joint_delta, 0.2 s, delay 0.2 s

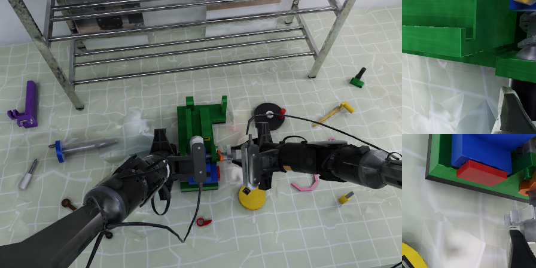R joints 20 108 -49 -71 -27 1, 371 -65 44, 47 60 -65, 83 -5 56, 24. L joints -31 104 -58 22 14 42, 378 86 47, 51 -20 -84, -85 5 -53, 26. Camera 92 59 676, 47 -7 -88, -14 -99 0

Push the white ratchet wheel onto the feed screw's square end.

R518509486507510506497 L500500500500500499498
